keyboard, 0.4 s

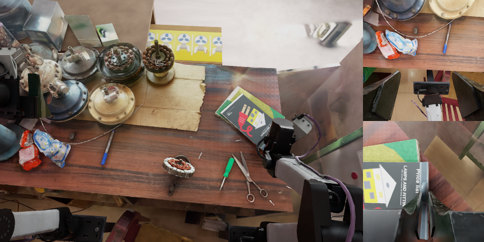R 359 788 310, 53 57 64, 70 14 -70, 11. L -390 507 268, 3 88 48, 100 -2 -3, 87. Camera 827, 0 90 43, 100 0 0

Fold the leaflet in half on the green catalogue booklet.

R> a6 r32 w15 k10 q3 l11 x11
